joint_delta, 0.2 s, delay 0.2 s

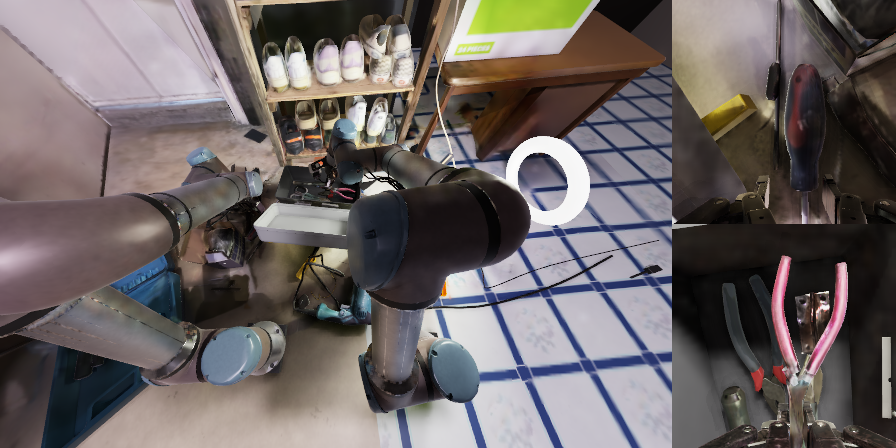R joints 103 -59 90 -127 -78 -64, 623 76 98, 5 24 -97, -98 21 0, 13. L joints 96 -72 111 -121 -105 27, 489 373 67, -10 -28 -95, 32 90 -30, 48. Camera 77 -3 770, 47 5 -88, 5 -100 -3

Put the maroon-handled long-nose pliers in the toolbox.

R499522517462500500487 L493520520455512490499
